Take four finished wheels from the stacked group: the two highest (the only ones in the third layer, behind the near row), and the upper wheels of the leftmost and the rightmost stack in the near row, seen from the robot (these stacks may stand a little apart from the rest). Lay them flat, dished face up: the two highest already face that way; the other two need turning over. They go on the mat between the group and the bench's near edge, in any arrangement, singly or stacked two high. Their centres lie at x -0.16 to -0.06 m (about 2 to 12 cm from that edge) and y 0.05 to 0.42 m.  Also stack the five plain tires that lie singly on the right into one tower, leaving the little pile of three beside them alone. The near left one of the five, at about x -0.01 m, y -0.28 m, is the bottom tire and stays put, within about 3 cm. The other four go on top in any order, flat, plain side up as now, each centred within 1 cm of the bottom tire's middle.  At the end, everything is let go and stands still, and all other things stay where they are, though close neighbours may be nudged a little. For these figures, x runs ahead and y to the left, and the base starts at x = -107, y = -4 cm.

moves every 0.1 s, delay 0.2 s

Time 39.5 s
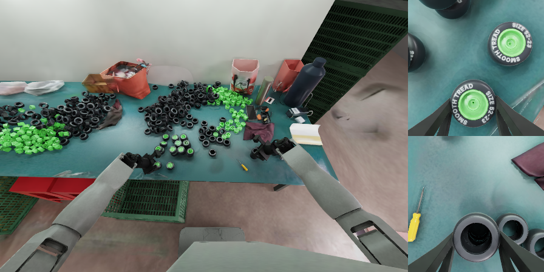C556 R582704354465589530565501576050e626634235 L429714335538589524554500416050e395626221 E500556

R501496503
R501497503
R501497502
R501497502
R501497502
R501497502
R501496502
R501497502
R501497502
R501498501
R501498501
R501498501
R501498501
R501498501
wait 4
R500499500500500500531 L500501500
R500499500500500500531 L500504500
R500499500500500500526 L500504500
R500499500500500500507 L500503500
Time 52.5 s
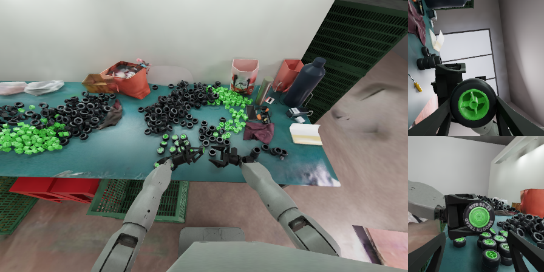C556 R509676339405471512515492599074e586648237 L501675340593477529481403486050e440648224 E500556

L495495503
L497496502
L498496502e494497502
L498497502
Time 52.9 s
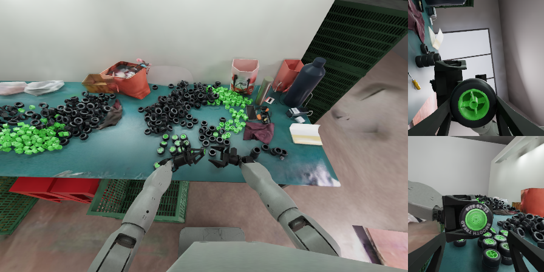C556 R508677339405471512515492599074e586648237 L501675340593477529480403486050e438648223 E500556

L496497502
L496497502
L497498502
L497498502
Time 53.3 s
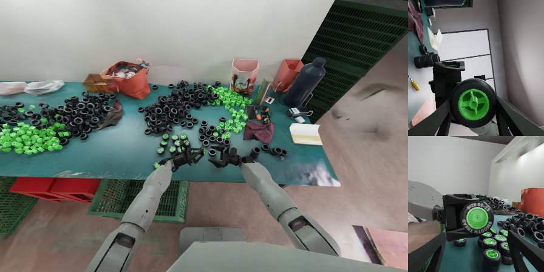C556 R508677339405471512515493599074e586648237 L501674340592476530480403486050e437648224 E500556

L497497502
L497497501
L497497501
L498498501
L497498501
L497498501
L497498501
L497497501
R493497502 L497497501
R486495504 L498498501
R480493504 L498498501e482493505
R477489505 L497498501e477491506
R481490504 L493498502
R485491503 L490495505
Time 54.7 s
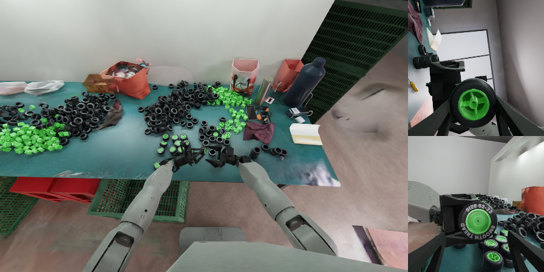C556 R503677340405472513515493599074e584648238 L502675339592476529479403487050e435647224 E500556

R491494503 L496495503e484492506
R494495502e491500501 L498497501e481491507
R497496502500500501460e493500500 L495498502
R497496501500500501460 L491496505
